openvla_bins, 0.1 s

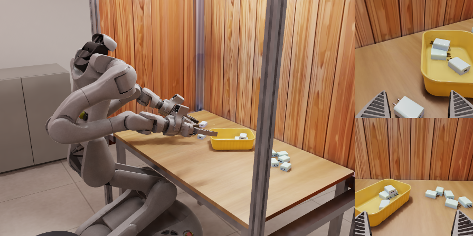R 133 56 1660, 77 11 62, 58 25 -77, 119. L 114 38 2013, 85 46 28, 11 36 -93, 87. Camera 814, 0 -94 -34

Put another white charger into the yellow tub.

128 128 128 128 128 128 253 120 129 133 128 126 127 189
